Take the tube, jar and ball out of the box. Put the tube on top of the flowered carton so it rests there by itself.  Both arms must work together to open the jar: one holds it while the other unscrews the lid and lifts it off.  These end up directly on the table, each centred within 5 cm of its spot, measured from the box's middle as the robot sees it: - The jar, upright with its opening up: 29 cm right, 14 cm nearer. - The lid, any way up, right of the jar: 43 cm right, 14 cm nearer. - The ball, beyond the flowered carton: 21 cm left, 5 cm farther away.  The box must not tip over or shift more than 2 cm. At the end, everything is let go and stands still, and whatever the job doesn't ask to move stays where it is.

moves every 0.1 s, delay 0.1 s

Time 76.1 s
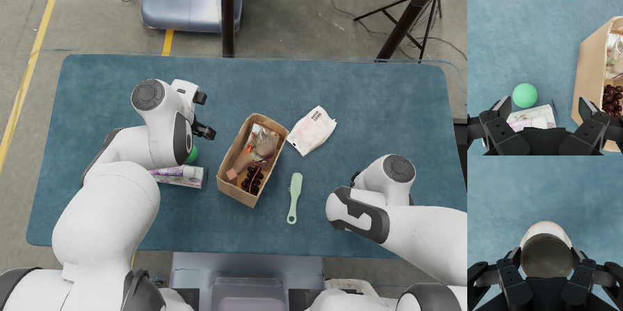C570 R590768312500600501481501402063e578620236 L477736354520596520591489461085e453621241

R501504502 L533486474506507493500
R501504502 L535489476507506493500
R501504502 L542490474508507492500
R501504502 L533491478506506494500
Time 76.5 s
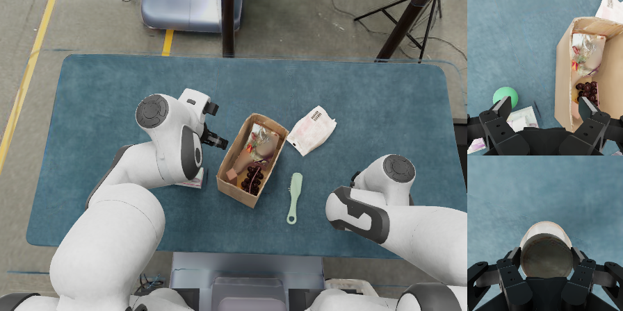C570 R590768312500600501481501402063e578620236 L488733348528593524587486453085e452620232

R501504502 L535491476506506494500
R501504502 L536490475507506493500
R501504502 L541490473508507492500
R501504502 L532492477506506494500
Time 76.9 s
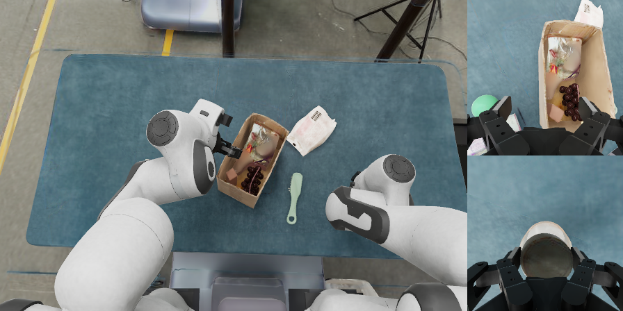C570 R590768312500600501481501402063e578620236 L497732343534590527584484448085e451620229

R501504502 L534492475507506494500
R501504502 L535491476507506494500
R501504502 L541490473508507493500
R501504502 L533491477506506494500
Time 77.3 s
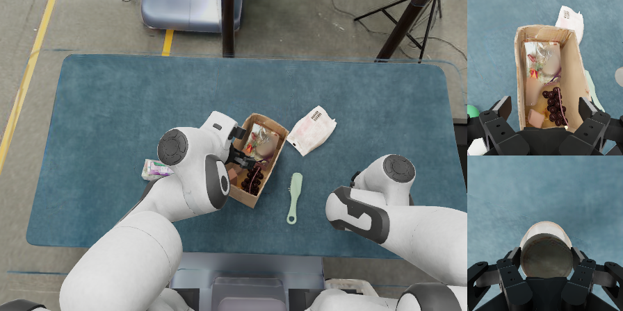C570 R590768312500600501481501402063e578620236 L507732338540587530580483443085e450620227

R501504502 L534491476506506494500
R501504502 L536491476507507493500
R501504502 L541490474508507492500
R501504502 L532492478506506494500
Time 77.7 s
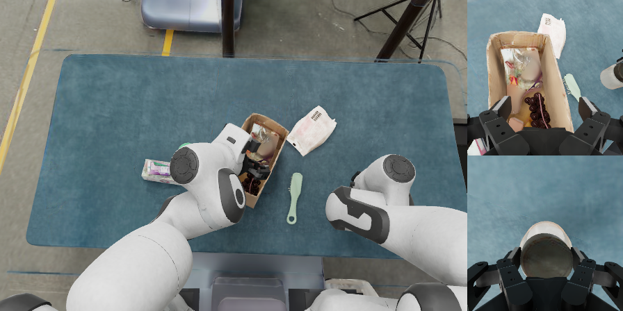C570 R590768312500600501481501402063e578620236 L519731331547582534575483437085e449620227

R501504502 L534493478505506494500
R501504502 L536493479505507493500
R501504502 L542493478507508492500
R501504502 L536492485505506493500
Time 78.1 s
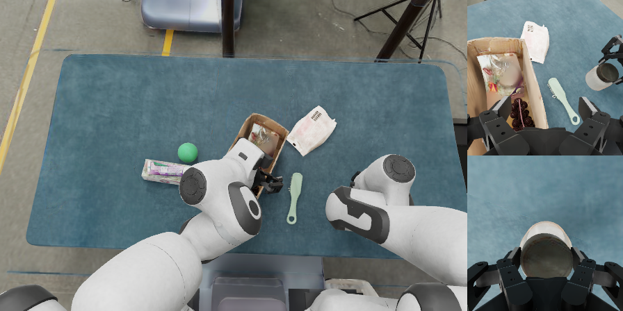C570 R590768312500600501481501402063e578620236 L527731323553577536571483431085e447620228

R501504502 L541493487505506494500
R501504502 L545494489505506493500
R501504502 L551495487507507493500
R501504502 L544496491505506495500
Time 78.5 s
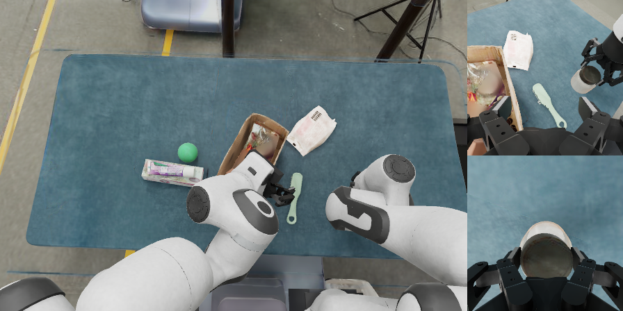C570 R590768312500600501481501402063e578620236 L535730318559572537566483427085e448620229

R501504502 L547499491506506494500
R501504502 L548502492506506492500
R501504502 L552503490508507491500
R501504502 L545500495506506492500
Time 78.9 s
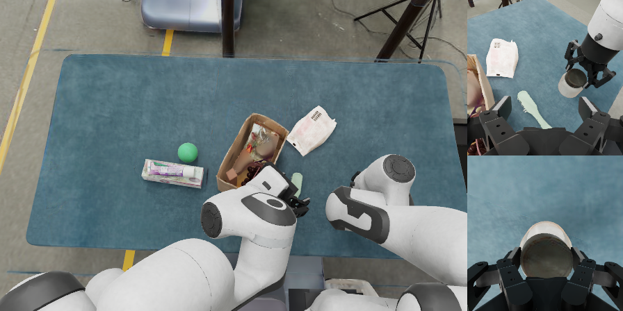C570 R590768312500600501481501402063e578620236 L545731312563568537561486422085e453620231

R501504502 L545505497507507491500
R501504502 L547510498508508489500
R501504502 L552515496510509487500
R501504502 L542511500508506490500
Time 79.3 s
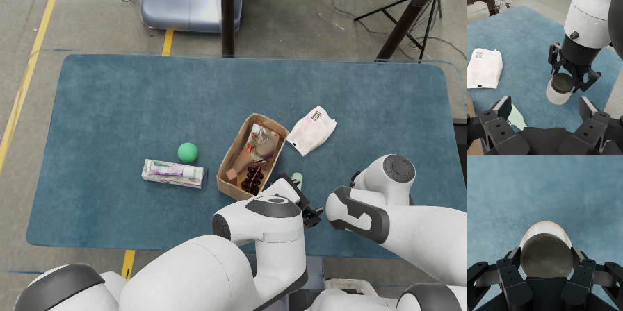C570 R590768312500600501481501402063e578620236 L554735307570562536554487417085e459621233

R501504502 L539517502508506490500
R501504502 L538521504508506489500
R501504502 L540527505510507488500
R501504502 L532521506508505490500
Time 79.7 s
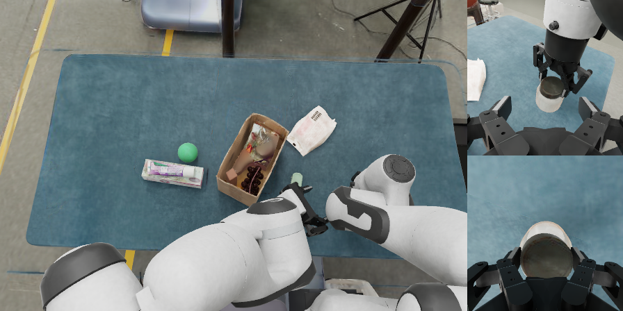C570 R590768312500600501481501402063e578620236 L563742305577554534546490412085e465622240

R501504502 L527527508507505490500
R501504502 L525529510508504490500
R501504502 L526533512509505488500
R501504502 L521525513508503490500
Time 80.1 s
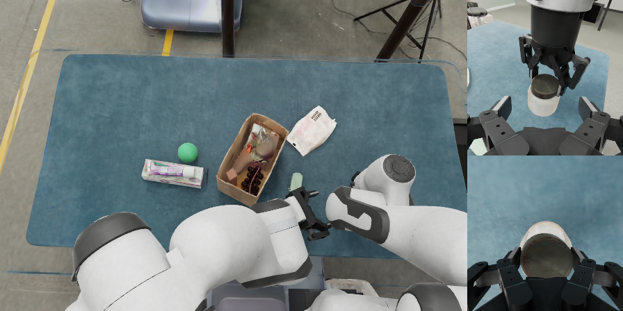C570 R590768312500600501481501402063e578620236 L568752303582548531539492408085e472625251

R501504502 L519526514507502491500
R501504502 L518522515507502492500
R501504502 L520518516507502491500
R501504502 L520515516507502491500e512523540
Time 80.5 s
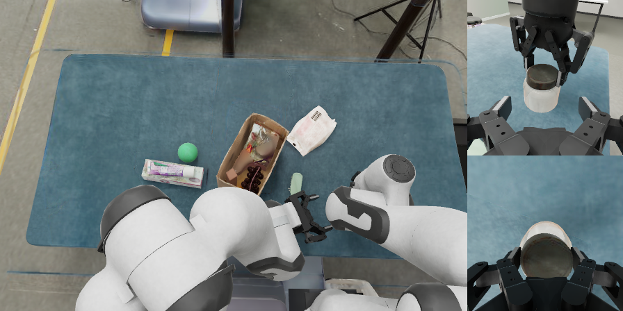C570 R590768312500600501481501402063e578620236 L570762303586542530535495406085e478630262

R501504502 L519513516506503492500e510522537
R501504502 L517507515506502493500
R501504502 L517503514505502493500
R501504502 L518500513505502493500
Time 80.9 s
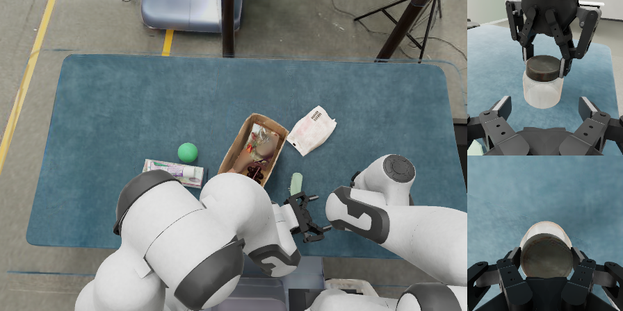C570 R590768312500600501481501402063e578620236 L571769304587540529533497406085e481635269

R501504502 L518498511505502492500
R501504502 L517498512505502492500
R501504502 L515499513505502493500
R501504502 L514500514505501493500
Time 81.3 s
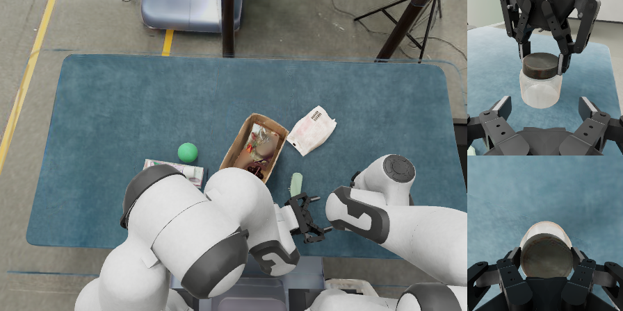C570 R590768312500600501481501402063e578620236 L573772304588538528531498405085e483637272

R501504502 L513498515504501493500
R501504502 L513495514504500493500
R501504502 L512493514504500494500
R501504502 L512490513504500494500
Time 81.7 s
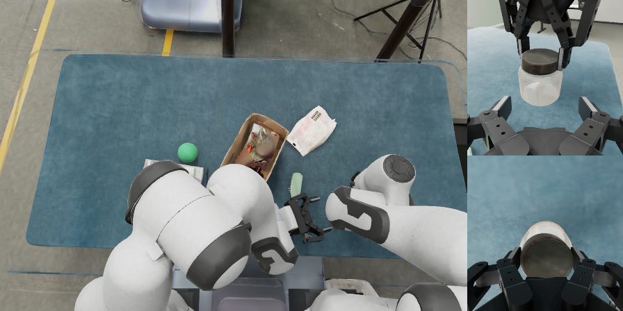C570 R590768312500600501481501402063e578620236 L573774304589537527530498405085e484639275

R501504502 L512489513504500494500
R501504502 L512489513504500494500
R501504502 L510492511503500495500
R501504502 L507496507501500497500
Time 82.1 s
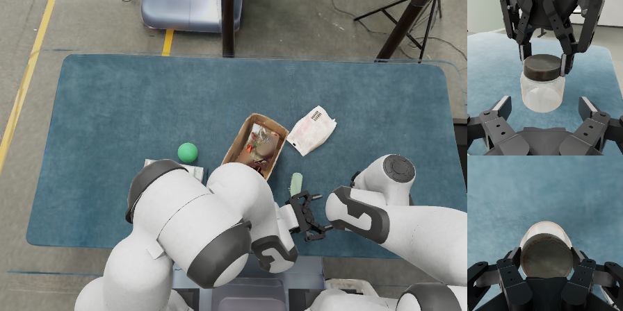C570 R590768312500600501481501402063e578620236 L575772306590533528530500405085e483640275

R501504502 L504499502
R501504502 L502500499
R501504502 L501500497
R501504502 L500499498
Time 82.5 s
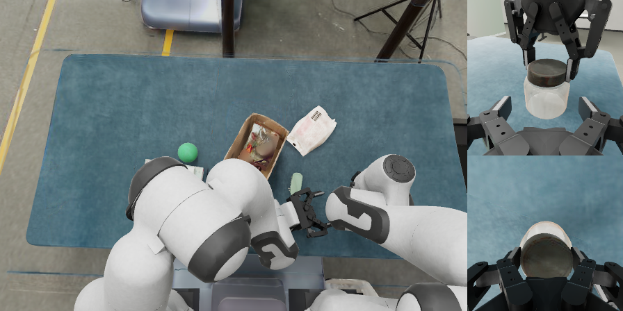C570 R590768312500600501481501402063e578620236 L576772308591531528530500405085e483641277

R501504502 L499499499
R501504502 L499499500
R501504502
R501504502
R501504502
R501504502
R501504502
R501504502
R501504502
R501504502
R501504502
R501504502
R501504502
R501504502 L506503502
R501504502 L514507504
R501504502 L524511508
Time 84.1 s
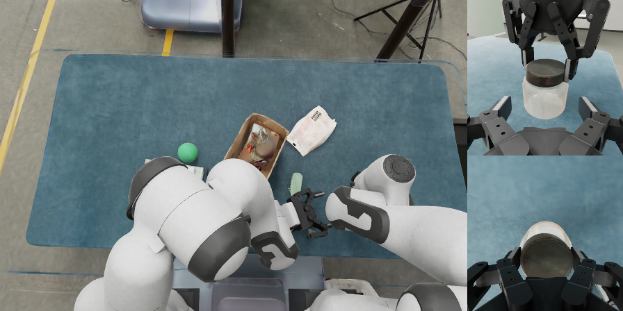C570 R590768312500600501481501402063e578620236 L576771308591531528530499405085e484641277

R501504502 L532517510
R501504502 L533521508
R501504502 L532522506
R501504502 L528522505
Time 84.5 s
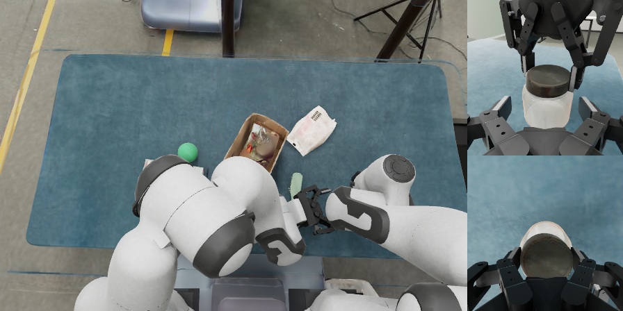C570 R590768312500600501481501402063e578620236 L582772310591530528529499404085e486644279

R501504502 L525520506
R501504502 L523518506e511521514
R501504502 L522516506e510520513
R501504502 L518514504
